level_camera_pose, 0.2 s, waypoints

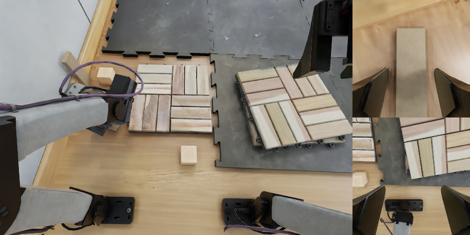R 277 251 205, 0 89 46, 100 0 -1, 87. L -277 528 234, -76 56 31, 36 -2 93, 70. Camera 560, -1 92 40, 100 1 0
R569563301500589546600500499087 L431632308424556531536498593070

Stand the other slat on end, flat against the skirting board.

L430634308423557529536500593071
